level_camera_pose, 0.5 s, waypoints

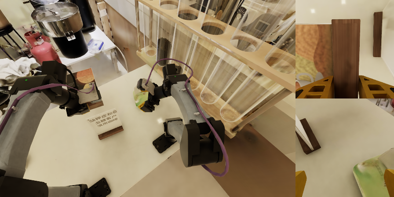R -31 555 379, -81 58 10, 10 -3 99, 89. L -266 500 306, 15 93 34, 37 27 -89, 23. Camera 705, 0 83 56, 100 0 0
R492639345419558510510497599089 L434625327515593534537527411023

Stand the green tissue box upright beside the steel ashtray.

R503645351424558529531493595090 L426610313508580559526556421000
